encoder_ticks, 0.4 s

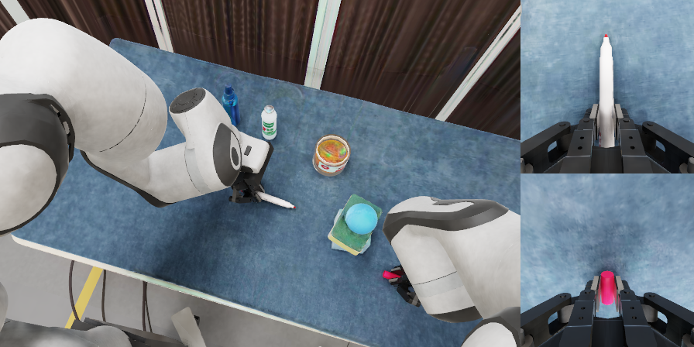R joints -9 5 2 -161 43 160 -1, 340 -291 27, 1 24 -97, -100 6 0, 15. L joints 7 21 -27 -142 -42 162 71, 439 56 23, -2 -37 -93, -100 6 0, 15. Camera 105 -55 860, 41 13 -90, 29 -96 0
1943,2107,2065,216,2539,3866,2038,15,2131,2286,1746,435,1565,3887,2861,15

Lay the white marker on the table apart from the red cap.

1943,2107,2065,217,2539,3866,2038,34,2131,2286,1746,435,1565,3887,2861,34
